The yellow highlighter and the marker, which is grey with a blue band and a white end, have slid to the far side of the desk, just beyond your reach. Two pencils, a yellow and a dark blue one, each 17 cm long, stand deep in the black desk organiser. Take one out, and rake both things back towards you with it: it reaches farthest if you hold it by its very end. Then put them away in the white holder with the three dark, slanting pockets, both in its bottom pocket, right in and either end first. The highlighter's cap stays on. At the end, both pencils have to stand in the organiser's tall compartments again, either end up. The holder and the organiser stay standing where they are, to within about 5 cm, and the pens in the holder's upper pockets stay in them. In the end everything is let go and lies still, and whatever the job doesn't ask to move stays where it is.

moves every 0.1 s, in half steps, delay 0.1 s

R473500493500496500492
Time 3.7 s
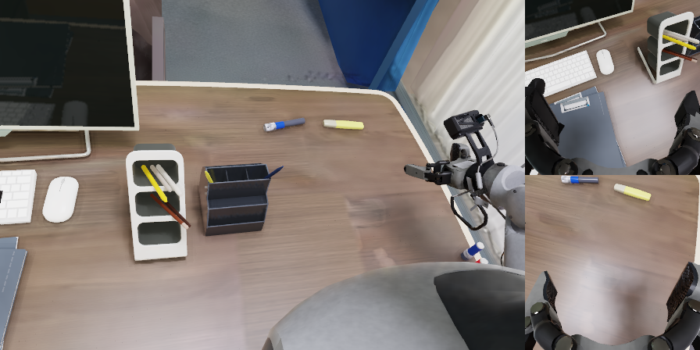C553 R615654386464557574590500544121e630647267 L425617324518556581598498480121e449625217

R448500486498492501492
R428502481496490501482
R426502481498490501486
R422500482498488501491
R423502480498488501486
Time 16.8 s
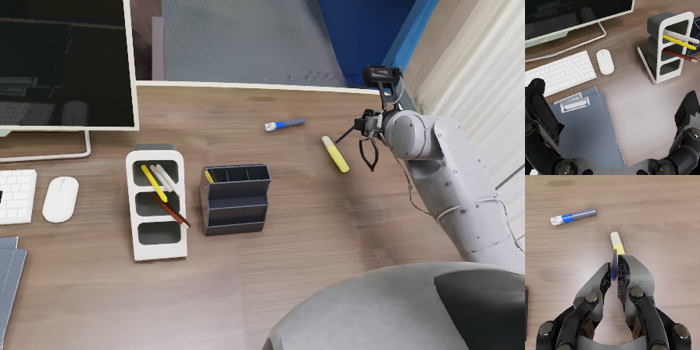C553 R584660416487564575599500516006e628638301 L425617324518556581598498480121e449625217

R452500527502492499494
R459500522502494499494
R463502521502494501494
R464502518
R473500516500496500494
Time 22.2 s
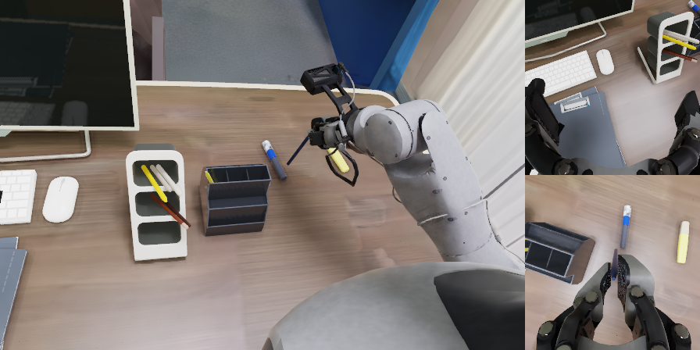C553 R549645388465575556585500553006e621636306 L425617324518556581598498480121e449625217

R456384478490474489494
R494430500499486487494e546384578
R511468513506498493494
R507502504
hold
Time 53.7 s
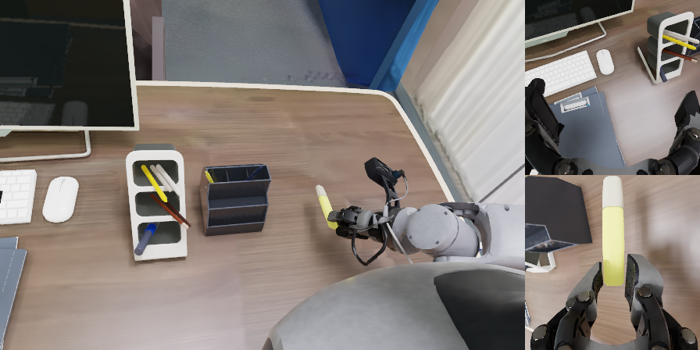C553 R569678358456573552585553497024e666598308 L425617324518556581598498480121e449625217

R465496452489506510490
R454492449491508512490
R443492435488508515490
R459498452491504510490
R455496457491504510490e482536499
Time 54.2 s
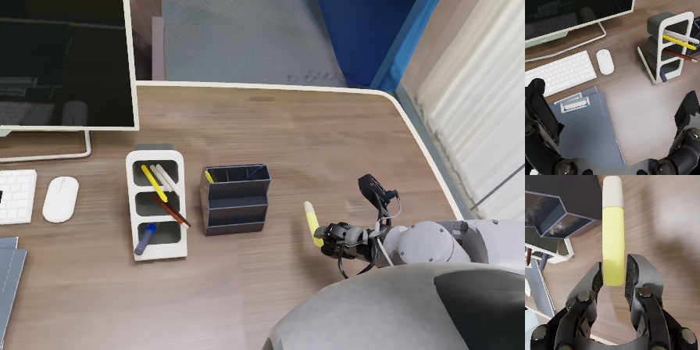C553 R560676346453573549579560486024e663603308 L425617324518556581598498480121e449625217

R445494457491508512490e472546503
R432494445488508513490
R451496458491502510490
R448496463492502508490
R438496467492506508490
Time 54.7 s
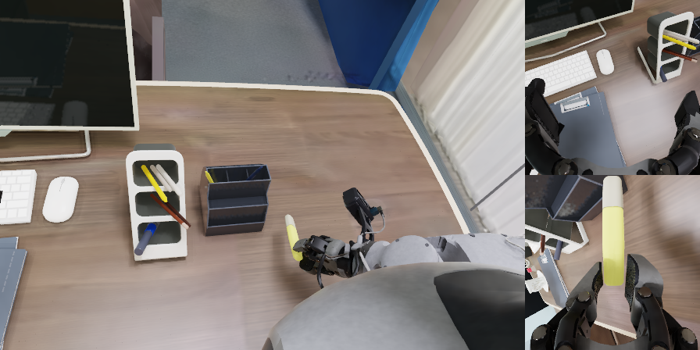C553 R548675338450572548573565477024e657611310 L425617324518556581598498480121e449625217

R422494459491504510490
R446496469494502509490
R447498474494502507490e459540498
R438500477494504507490
R421498469493504511490
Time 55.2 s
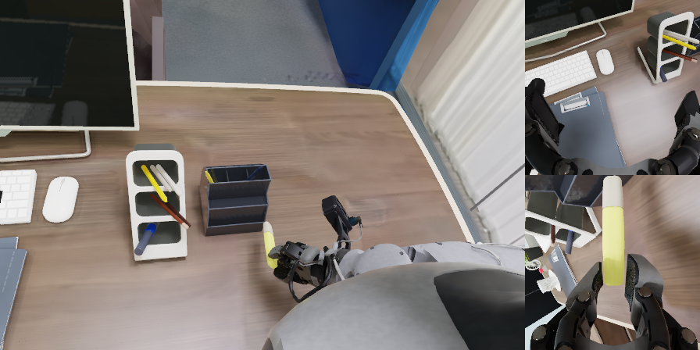C553 R535674332448572547568568471024e646620311 L425617324518556581598498480121e449625217

R445498475494502507490
R444498477495502505490
R435498481495504505490
R420496473494504509490
R447496480494502507490
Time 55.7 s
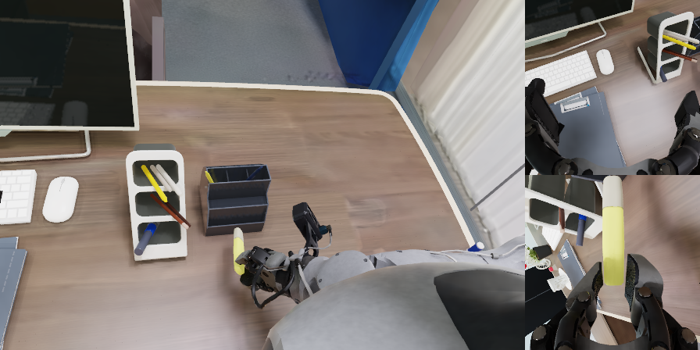C553 R520673328446570547563570466024e632629312 L425617324518556581598498480121e449625217

R448498478495502505490
R437500481495504505490
R422496473494502507490
R423496478494502507490e430528475
R423498480494502507490e429526473
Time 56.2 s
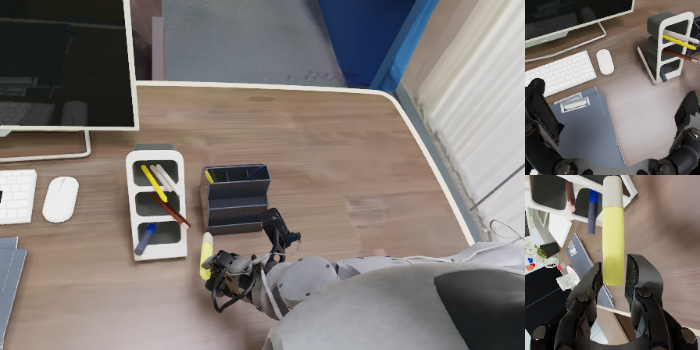C553 R505673324445570546559572462024e618634310 L425617324518556581598498480121e449625217

R429500479494504507490
R428500483497502505490
R424500488497502503490
R436498491
R451508512499506504490
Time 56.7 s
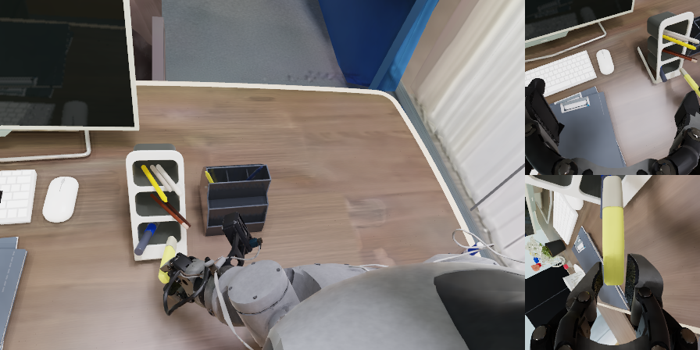C553 R488673322444569545555572458024e602637306 L425617324518556581598498480121e449625217

R462520535500512506490
R477528548500514506490
R489528551501514504490e487506486
R498530553501514504490e493506486
R499534549499512504490
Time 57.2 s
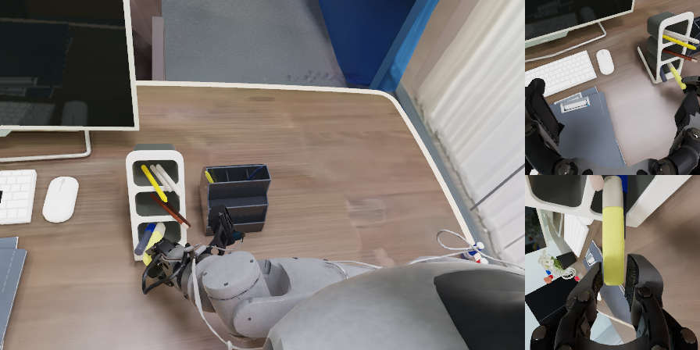C553 R481678332445566552547575454024e596637305 L425617324518556581598498480121e449625217

R504532547499506502490
R506528547
R507522543
R507518537
R503508519500500500514
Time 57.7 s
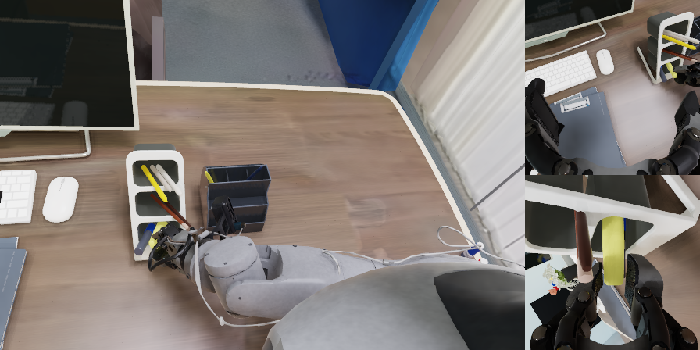C553 R482685343446565553544576452024e595636306 L425617324518556581598498480121e449625217

R500502506500500500514
R500500500500500500512
hold
hold
hold
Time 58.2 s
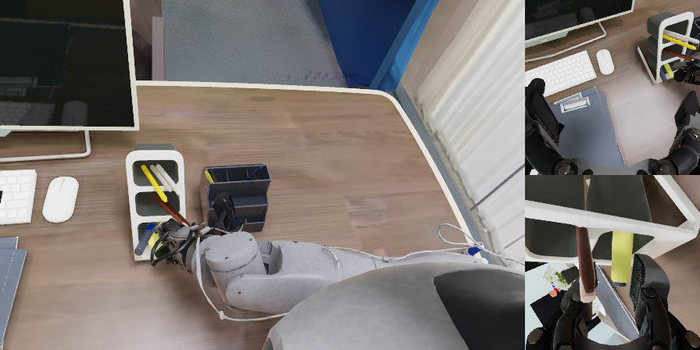C553 R483686345446565554544576452036e595636306 L425617324518556581598498480121e449625217

hold
R495490478
R492478459
R493458432e500520469
R499444423e503524464
R516428438497500503512
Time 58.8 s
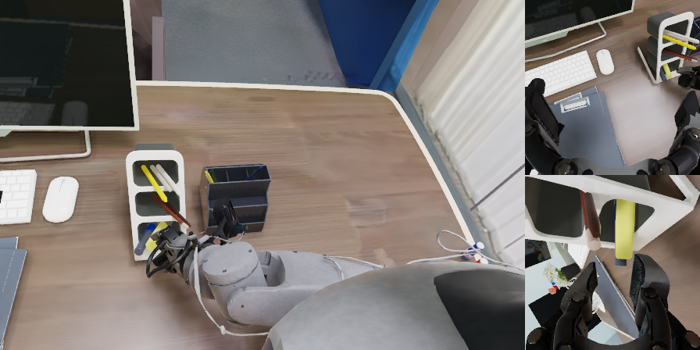C553 R483680337447565555545576452036e596638304 L425617324518556581598498480121e449625217

R532420459498500501512
R525452482499500502508
R508484494
R502504499
hold
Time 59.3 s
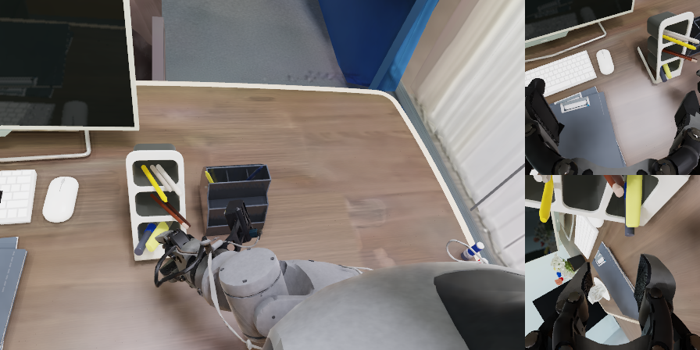C553 R487668331447565554544576452047e599640301 L425617324518556581598498480121e449625217

hold
hold
hold
hold
hold
